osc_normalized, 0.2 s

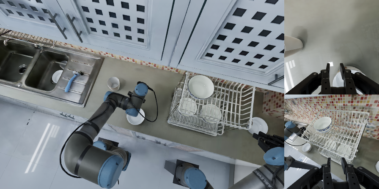R 268 -458 524, 50 47 -73, 48 -85 -22, 32. L 414 183 126, 10 17 -98, -19 -96 -19, 31. Camera 62 36 1261, 33 9 -94, 26 -97 0

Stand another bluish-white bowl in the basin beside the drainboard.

[0.000, 0.000, 0.000, 0.000, 0.000, 0.000, 0.27, -0.362, -0.261, -0.061, 0.030, 0.027, -0.248, 0.30]
